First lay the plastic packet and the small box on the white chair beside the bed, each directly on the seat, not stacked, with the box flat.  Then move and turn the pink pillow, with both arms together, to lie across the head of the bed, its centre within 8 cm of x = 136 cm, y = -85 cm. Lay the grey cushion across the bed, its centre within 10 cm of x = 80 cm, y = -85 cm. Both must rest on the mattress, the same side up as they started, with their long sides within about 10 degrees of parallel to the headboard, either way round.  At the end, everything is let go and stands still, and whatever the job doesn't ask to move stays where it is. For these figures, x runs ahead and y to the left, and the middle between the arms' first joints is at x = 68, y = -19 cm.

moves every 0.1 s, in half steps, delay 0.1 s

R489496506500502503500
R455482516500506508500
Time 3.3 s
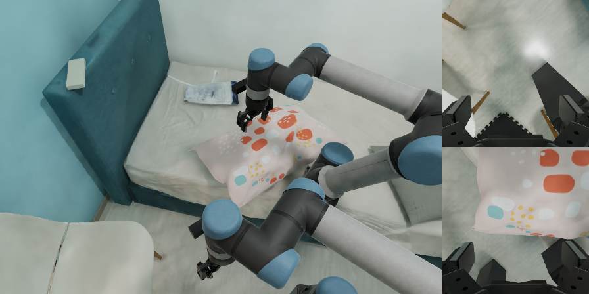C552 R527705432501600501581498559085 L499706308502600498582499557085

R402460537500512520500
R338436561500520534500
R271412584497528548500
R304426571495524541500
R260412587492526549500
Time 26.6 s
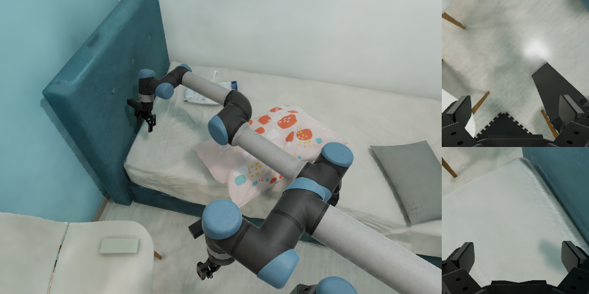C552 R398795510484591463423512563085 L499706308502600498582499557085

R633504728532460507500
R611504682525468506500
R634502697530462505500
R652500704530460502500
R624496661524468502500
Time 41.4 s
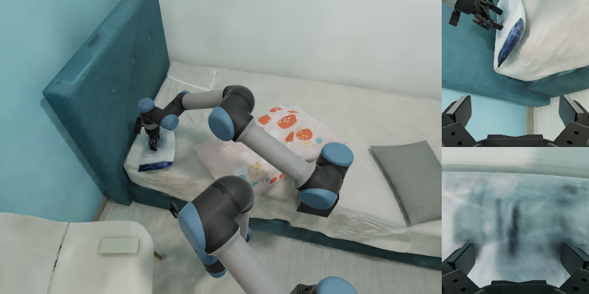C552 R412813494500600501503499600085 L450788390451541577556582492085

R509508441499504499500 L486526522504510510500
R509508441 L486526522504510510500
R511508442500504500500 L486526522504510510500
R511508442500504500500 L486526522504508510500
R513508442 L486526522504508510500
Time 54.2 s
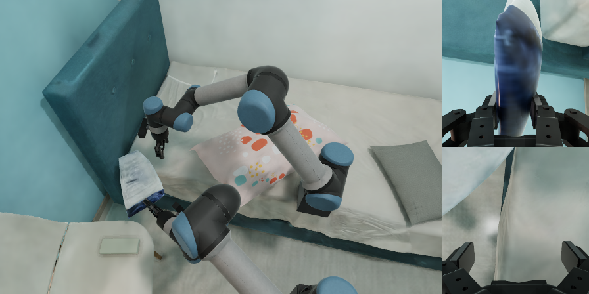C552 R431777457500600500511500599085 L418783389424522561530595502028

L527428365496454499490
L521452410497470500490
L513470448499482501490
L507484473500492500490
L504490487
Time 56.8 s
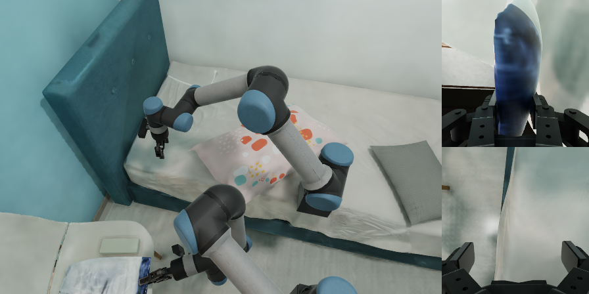C552 R431777457500600500511500599085 L424791316406516471512598515027

L503508497
L503508497
L501506499
hold
hold
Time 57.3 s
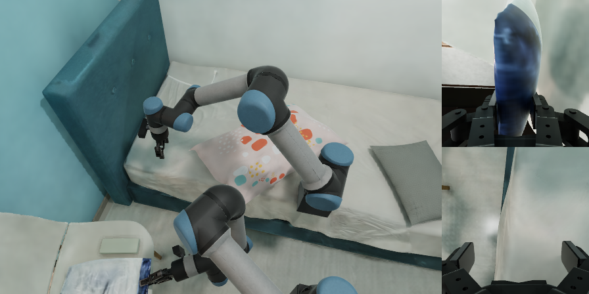C552 R431777457500600500511500599085 L425792315406516470513598514027

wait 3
R508496500 L499510501
R516490502 L499522501
R523484503 L497534500
R527476505 L497542500
R531472506 L497546500
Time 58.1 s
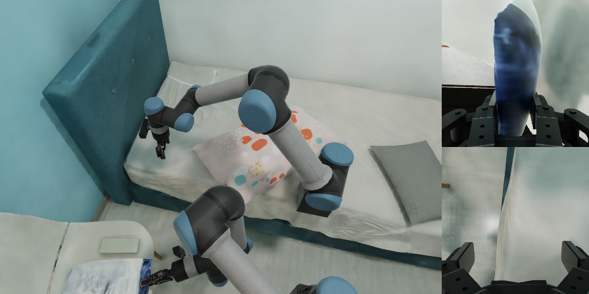C552 R433777456501600500510500599085 L425794315406516470513598514027

R530470507 L497544500
R530470507 L497546500
R527470507 L497546500
R527470507 L497540500
R527470507 L499532501
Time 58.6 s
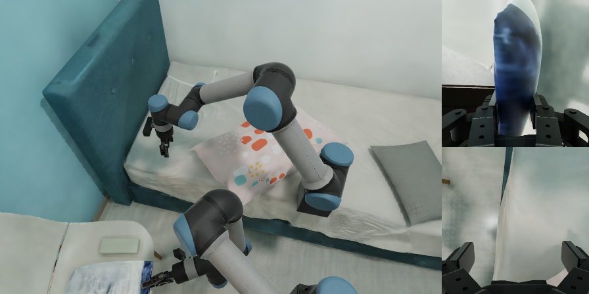C552 R438773457501600500510500599085 L425801315406516470513598514027

R530470507 L500522500
R530470507 L500514500
R532468507 L500508500500500500530
R535466507 L500506500500500500530
R538466507 L500504500500500500530
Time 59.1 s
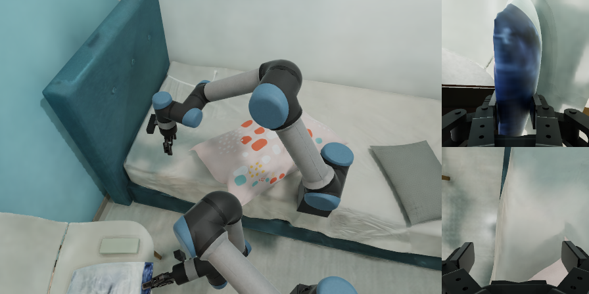C552 R442770457501600500510500599085 L424804315406516470513598514027

R538466507 L500504500500500500530
R535468507 L500502500500500500524
R534468506 L500502500500500500509
R532470507
R531470506
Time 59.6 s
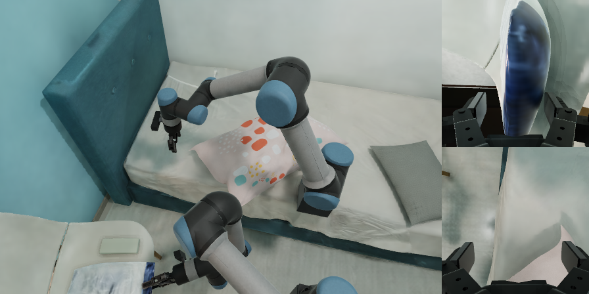C552 R447766458500600500510500599085 L424805315406516470513598514057

R531470506 L510502504500500500511
R531472506 L521506507500500500510
R532470507 L531504512500500500527
R532470507 L539504512500500500527
R534470506 L544502513500500500518
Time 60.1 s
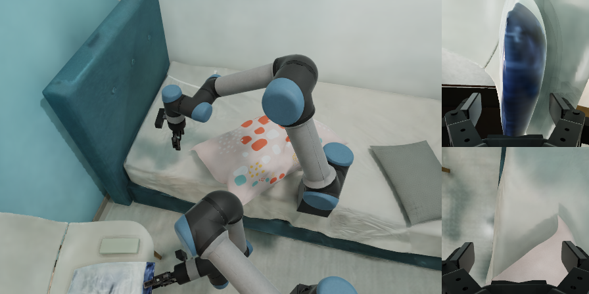C552 R452762458500600500510500599085 L427805316406516470513598514068

R531470506 L544500513500500500517
R524468504 L541490513
R517464506 L538480510
R510462504 L535472510
R507460504 L535466510
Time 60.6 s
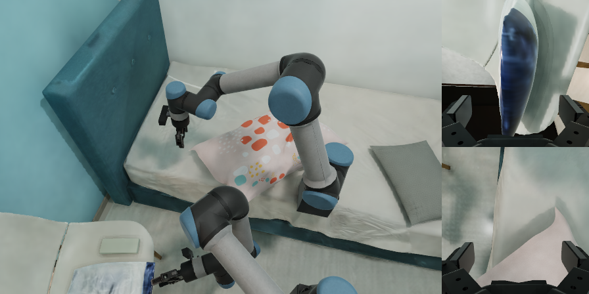C552 R456758459500600500510500599085 L433805318406516470513598514084

R504460504 L530464510
R501458504 L530462510
R499456504 L528460512
R499454504 L528458512
R499452504 L528456512
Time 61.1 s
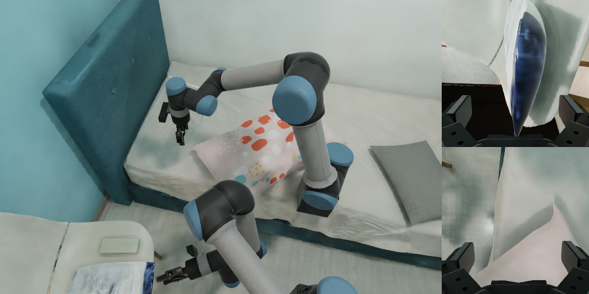C552 R456753458501600500510500599085 L438800319406516470513598514084

R499454504 L528456512
R499462504 L521464510
R499472504 L514474506
R499480504 L507482504
R497484506 L503488503
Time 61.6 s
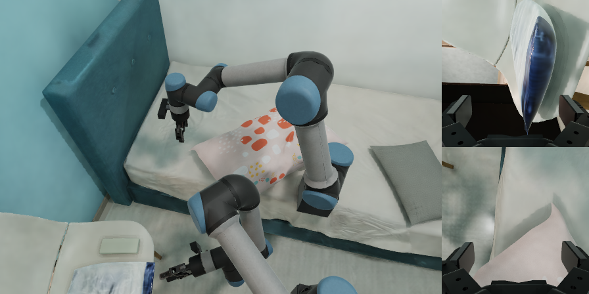C552 R457749458501600500510500599085 L441795320406516470513598514084

R497488506 L503492503
R499490504 L501494501
R499492504 L501494501
R500496503
hold
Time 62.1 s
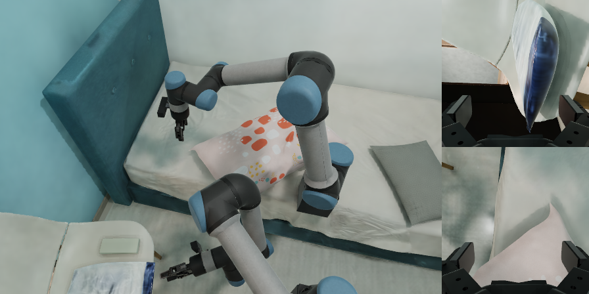C552 R456747459500600500511500599085 L441794321406516470513598514084

hold
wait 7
R504502504500502500500
R517502520499504499500
R538500544497508497500
R566498576494512494500
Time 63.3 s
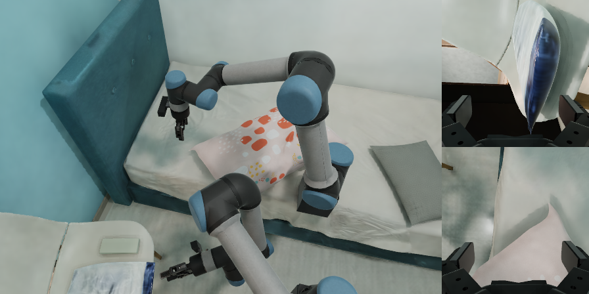C552 R457747461500600500512500599085 L441794321406516470512598514084

R596496604492516491500
R629492631490522490500
R664490650487526487500
R698490662485532487500
R661492625487524490500
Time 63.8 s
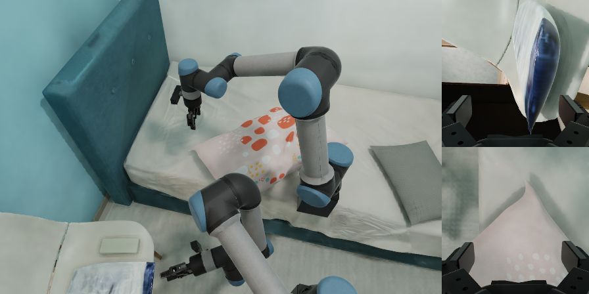C552 R472747477504600496520503598085 L441794321406516470512598514084

R684490625485528490500
R711490621482532490500
R750488621476538490500
R706490593480530491500
R730488583477534494500
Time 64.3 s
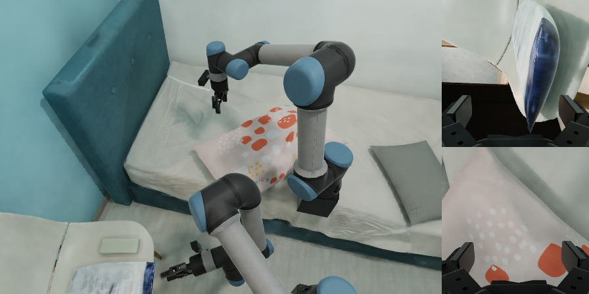C552 R502745497509599486536510593085 L441794321406516470513598514084

R750486566475538497500
R702490546479530498500
R727488532476536501500
R746488511473540504500
R772486492470546507500
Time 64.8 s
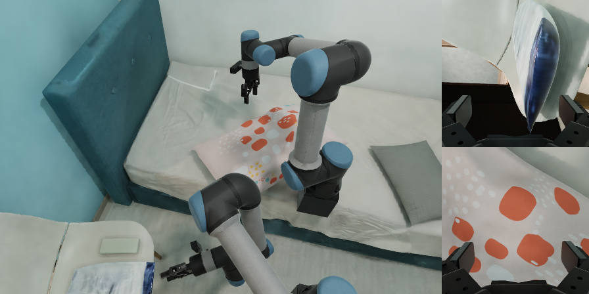C552 R539744507507596472554520582085 L441794321406516470513598514084

R717488484476538507500
R720486464473542510500
R714486441474544514500
R721484417472550520500
R717484396471554522500
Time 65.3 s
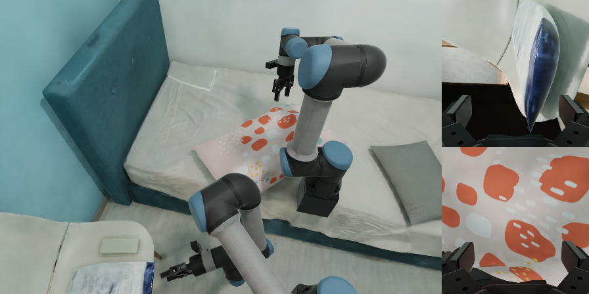C552 R575742503494591458569534564085 L441794321406516470513598514084

R701482379473556527500
R675484367476556529500
R646484363480556534500
R619484364484556535500
R592484368487554535500
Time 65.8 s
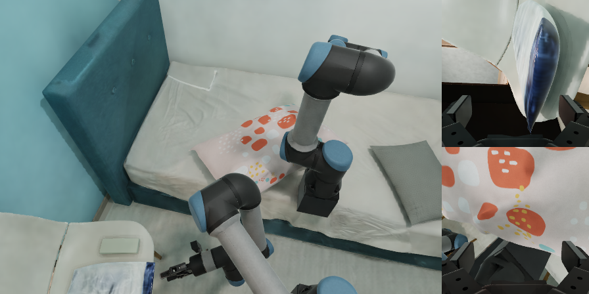C552 R602739487471583452577550540085 L441794321406516470513598514084

R568486378491552534500
R548486389495548532500
R531488403498546530500
R519488417500540528500
R511490431501536524500
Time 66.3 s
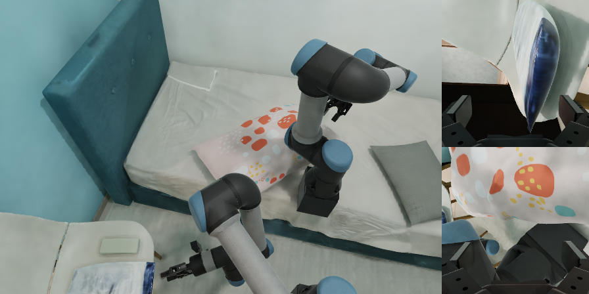C552 R613737469446574460575564517085 L441794321406516470513598514084

R505492445501530521500
R500494460501524516500
R497496472501518513500
R497496483501512507500
R499498490501506504500
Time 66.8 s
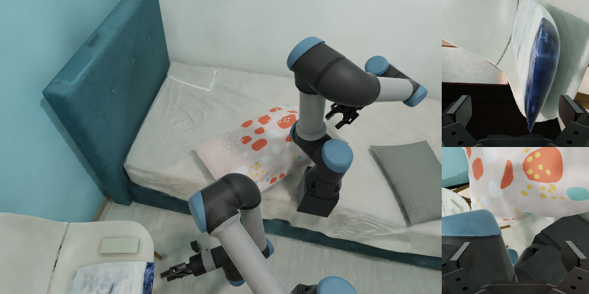C552 R614736461433568470570572506085 L441794321406516470513598514084

R497498494
hold
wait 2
R504504504500504503500
R524518516501514507500
R552540533504528516500
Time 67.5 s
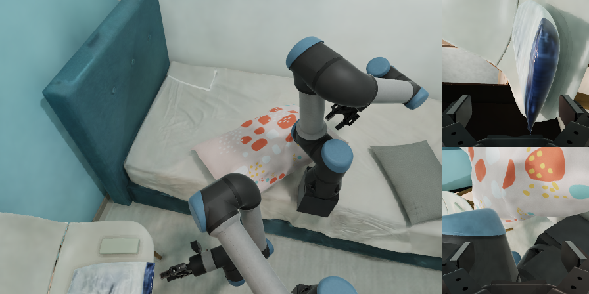C552 R614736461431567472569572505085 L441794321406516470513598514084

R589566548508544526500
R624596558512560533500
R652624558517574537500
R673650548522586540500
R682670534525594540500
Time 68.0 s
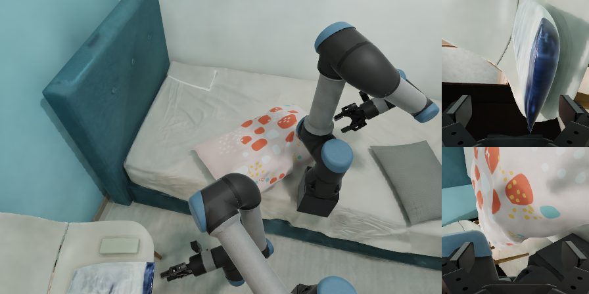C552 R629749468417556496556582491085 L441794321406516470513598514084

R679682517526596538500
R667682502526594536500
R646672489524586530500
R618648483521574524500
R584614482515556519500
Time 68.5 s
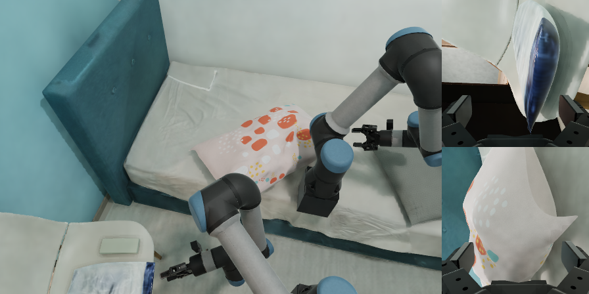C552 R652772470417539539534592482085 L441794321406516470513598514084

R554576486510536510500
R531546492506522506500
R518524496503510503500
R510514499
R507508499
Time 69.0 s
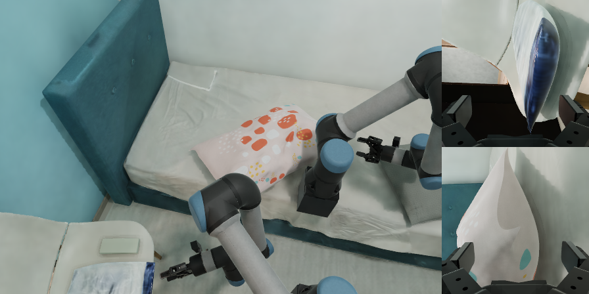C552 R660783468424531557525595481085 L441794321406516470513598514084

R504506499
R503504500
hold
hold
hold
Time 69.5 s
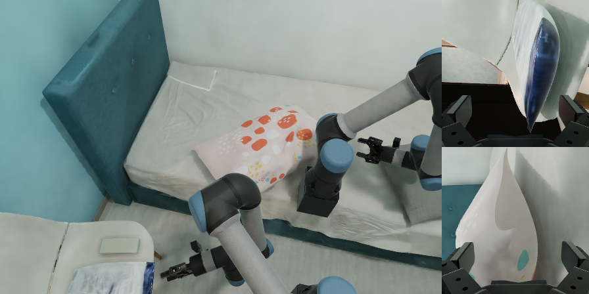C552 R661784468424531557524595481085 L441794321406516470513598514084

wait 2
L499500504501502499500
L497500514506506497500
L497498531513514493500
L498496549521522487500
L502496568530530479500
L512496584538536471500
L526498595546540464500
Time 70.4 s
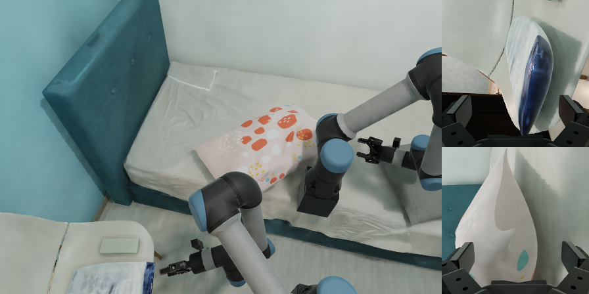C552 R661784468424531557524595481085 L441794327405524482520595522084

L544500602553542454500
L567502603557540447500
L589502600560538438500
L612502592560534433500
L632500581559530428500
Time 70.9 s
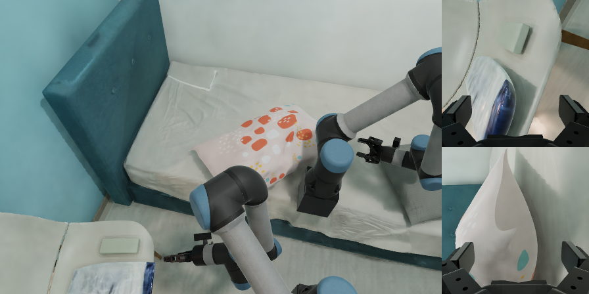C552 R661784468424531557525595481085 L448794341412547509546580538084

L645498568556526426500
L651494554550520426500
L649490541543516430500
L638486530536512437500
L619486521529508447500
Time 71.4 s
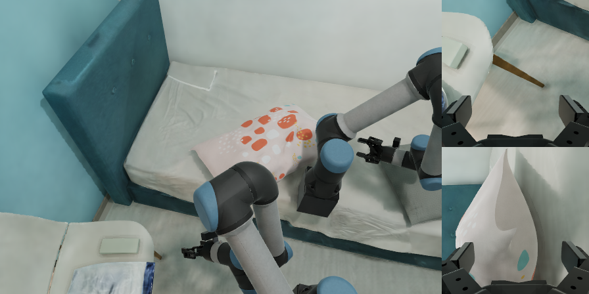C552 R661784468424531557524595481085 L471794351440570537578541548084

L589486514522506459500
L558490508513504473500
L534494503507502485500
L518496502503500492500
L508496500
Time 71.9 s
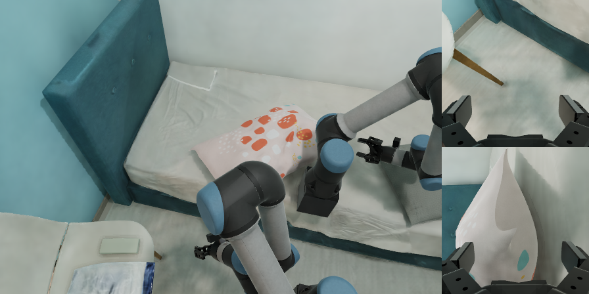C552 R661784468424531557524595481085 L481793353453576545584524548084

L503498500
hold
L504502504503500497500
L510510513506502492500
L518524527510502482500
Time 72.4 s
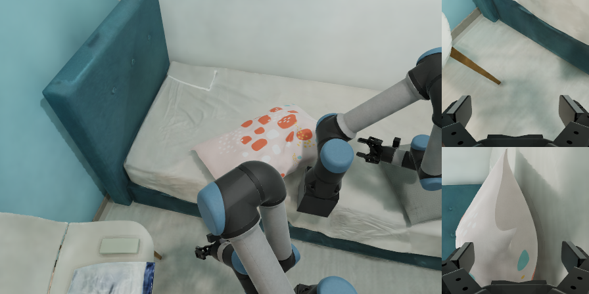C552 R661784468424531557524595481085 L482793353454577545585522549084

L529540541514502469500
L540554556519502454500
L552564570523502441500
L563566578528502428500
L570562586531500417500
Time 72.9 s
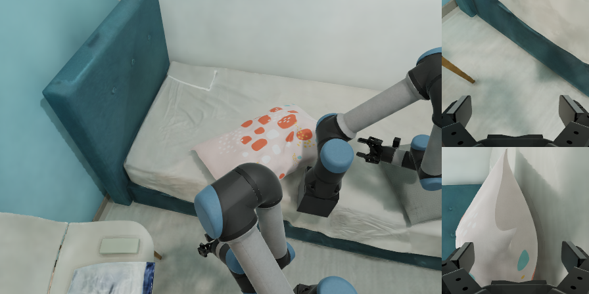C552 R661784468424531557524595481085 L487798360469579552587502549084

L575550588533498408500
L577536587532496401500
L573516583534496397500
L566498578532496396500
L554480570529494396500
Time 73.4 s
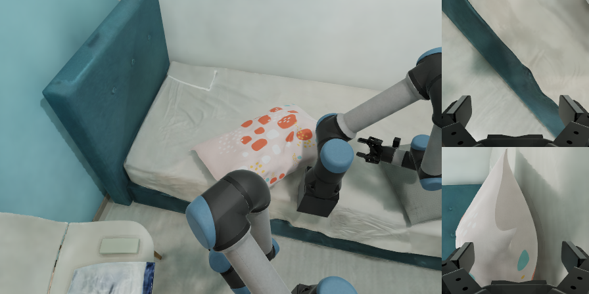C552 R661784468424531557524595481085 L499805374510574567574449545084

L542464560529494398500
L529452550526494404500
L518446541524496413500
L508446531521496424500
L500452523516498439500
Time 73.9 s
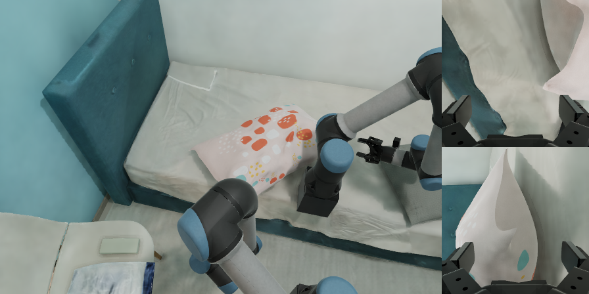C552 R661784468424531557524595481085 L505800382538553576541417537084

L496464516512498455500
L496478510506500472500
L496490504503500483500
L497498503501500493500
hold
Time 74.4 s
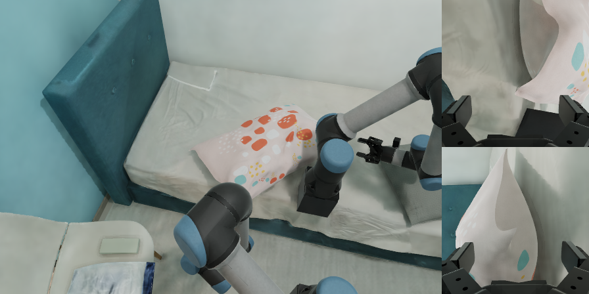C552 R661784468424531557524595481085 L505794384548538579521408532084

hold
L499504499
hold
hold
hold
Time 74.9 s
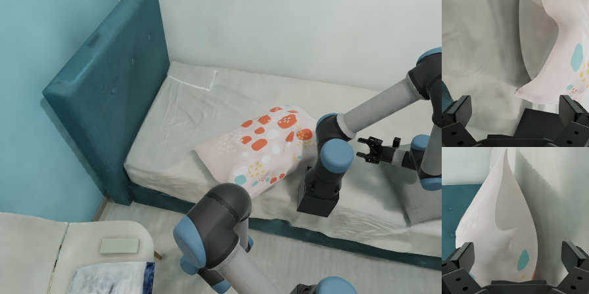C552 R661784468424531557524595481085 L505794385548538579520407532084

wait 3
R491500506 L507500510
R483500514 L514500520
R473500521 L520500528
R467500527 L524502536499498499500
R464500529 L525502540
R466500528 L524502538
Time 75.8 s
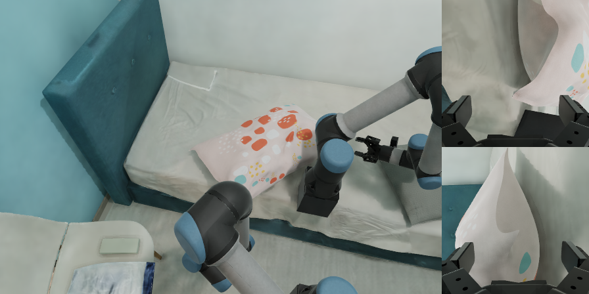C552 R658784470424531557524595481085 L507794387548538579520407532084

R467500527 L522502537
R469500525 L522500534
R470502524 L519500531
R471502522 L518500530
R476502518 L515500524
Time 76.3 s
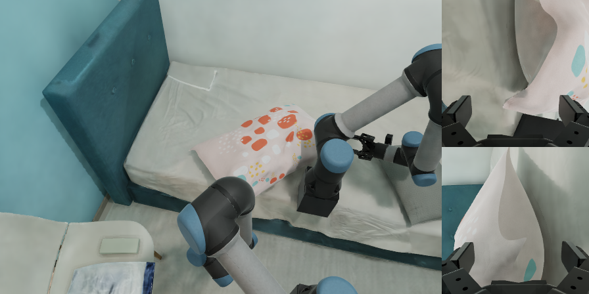C552 R653785474424531557524595481085 L510794392548538579519407533084

R479502515 L514500523
R481500515 L513502521
R481500515 L511502520
R483500514 L513502519
R484500513 L511500517
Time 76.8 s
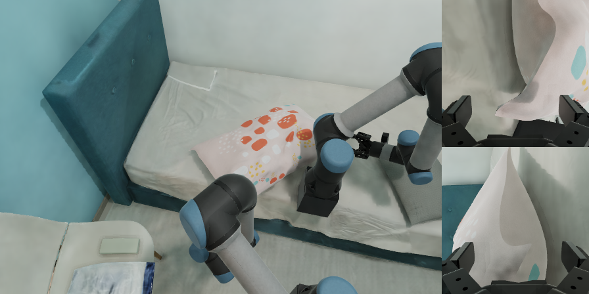C552 R650785476424531557524595481085 L512795396548538579519407533084

R486500511 L510500516
R486500511 L508500514
R489500508 L507500513
R491500508 L506500509
R494500506 L504500507
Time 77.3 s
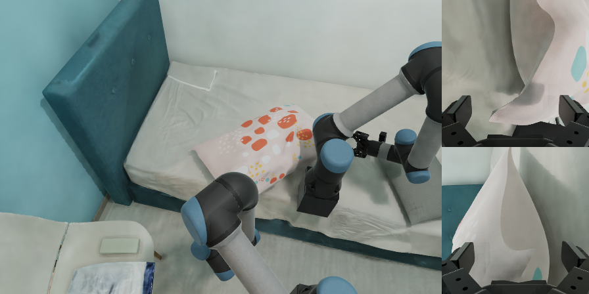C552 R648785478424531557524595481085 L513795398548538579519407533084

R496500504500500500460 L503500506501500499460
R497500503500500500460 L503500503501500499460
R497500503500500500460 L503500503500500500460
L503500503
R497500503500500500460 L503500503500500500460
